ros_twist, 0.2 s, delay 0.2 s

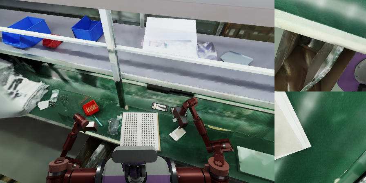R 460 -356 60, 0 1 -100, 97 25 0, 92. L 390 407 79, 5 -2 -100, 0 -100 2, 92. Camera -78 -19 1217, 62 1 -79, -1 -100 -2

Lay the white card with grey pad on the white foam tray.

right_twist: {linear: {x: -0.140, y: 0.041, z: 0.026}, angular: {x: -0.01, y: -0.03, z: 0.63}}
right_gripper: {position: 0.091}
left_twist: {linear: {x: 0.000, y: 0.000, z: 0.000}, angular: {x: 0.00, y: 0.00, z: 0.00}}
left_gripper: {position: 0.092}
